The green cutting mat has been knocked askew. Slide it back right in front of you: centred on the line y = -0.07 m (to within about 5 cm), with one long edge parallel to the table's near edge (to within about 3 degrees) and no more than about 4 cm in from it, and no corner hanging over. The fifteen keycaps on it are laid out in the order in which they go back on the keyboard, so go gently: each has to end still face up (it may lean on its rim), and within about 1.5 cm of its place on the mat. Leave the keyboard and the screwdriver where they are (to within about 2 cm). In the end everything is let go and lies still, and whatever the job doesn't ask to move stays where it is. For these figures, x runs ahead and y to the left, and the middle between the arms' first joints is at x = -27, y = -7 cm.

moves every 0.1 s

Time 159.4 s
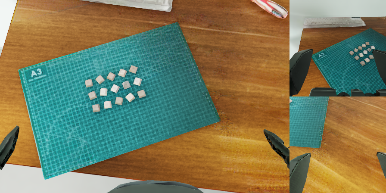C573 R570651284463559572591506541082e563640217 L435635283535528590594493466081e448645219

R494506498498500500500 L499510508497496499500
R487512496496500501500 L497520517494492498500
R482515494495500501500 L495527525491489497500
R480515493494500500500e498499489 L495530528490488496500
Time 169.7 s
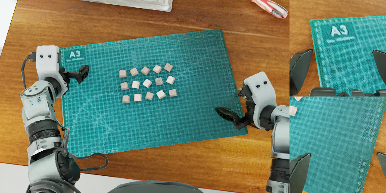C573 R552679303454575547586525544082e560639240 L455685329525566571596476488082e460636258

R503499511
R503498511501499501500
R504498511
R503498508
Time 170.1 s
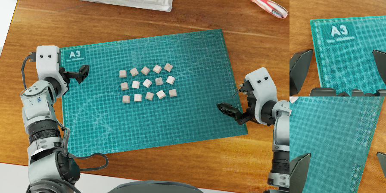C573 R553680305454576546586525545082e560637242 L455685329525566571596476488081e460636258

R501497506
R501495505
R500494505
R500494504
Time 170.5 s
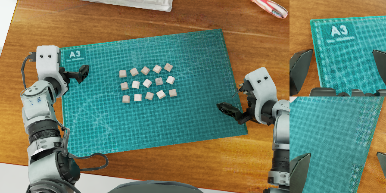C573 R553680306454576546586525545082e560637243 L455685329525566571596476488081e460636258

R500494504
R500495504
R500496503
R500498501
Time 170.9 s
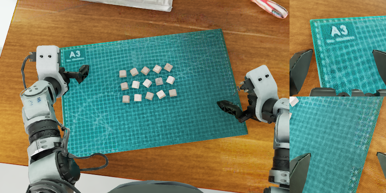C573 R553679307453575547586525545082e561637243 L455685329525566571596476488081e460636258

hold
hold
hold
hold
R501506500
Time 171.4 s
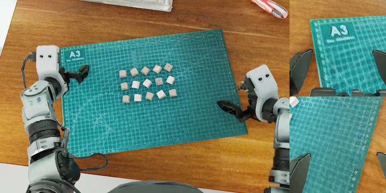C573 R553678307453575547586525545082e561637243 L455685329525566571596476488081e460636258

R501512500
R501516500
R500515500
R499511501
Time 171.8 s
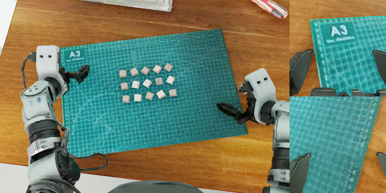C573 R554683307453575547586525545082e560637244 L455685329525566571596476488081e460636258

R499509501
R494507499 L501500500
R490506496 L503501500
R488506492 L505501500
